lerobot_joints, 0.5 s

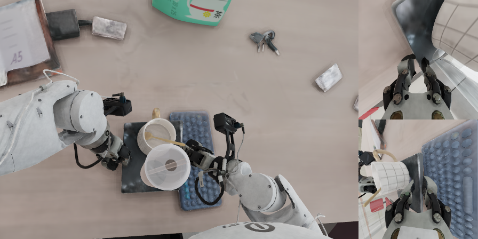R joints -104 -68 63 -120 -36 31 33, 310 -41 60, 56 49 -66, -8 -77 -64, 19. L joints 25 -43 2 -95 -19 12 -56, 280 115 52, -28 -47 -84, -26 -80 53, 14. Camera 162 200 873, 25 -27 -93, -7 -96 26
{"right_j1.pos": -103.5, "right_j2.pos": -67.9, "right_j3.pos": 63.2, "right_j4.pos": -120.2, "right_j5.pos": -36.0, "right_j6.pos": 30.5, "right_j7.pos": 33.1, "right_grip.pos": 15, "left_j1.pos": 25.3, "left_j2.pos": -43.2, "left_j3.pos": 1.9, "left_j4.pos": -94.9, "left_j5.pos": -18.7, "left_j6.pos": 11.6, "left_j7.pos": -56.0, "left_grip.pos": 12}

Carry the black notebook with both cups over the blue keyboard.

{"right_j1.pos": -108.5, "right_j2.pos": -60.8, "right_j3.pos": 73.3, "right_j4.pos": -123.2, "right_j5.pos": -27.4, "right_j6.pos": 22.3, "right_j7.pos": 35.8, "right_grip.pos": 13, "left_j1.pos": 28.1, "left_j2.pos": -52.5, "left_j3.pos": -1.9, "left_j4.pos": -95.4, "left_j5.pos": -18.5, "left_j6.pos": 20.1, "left_j7.pos": -53.8, "left_grip.pos": 8}
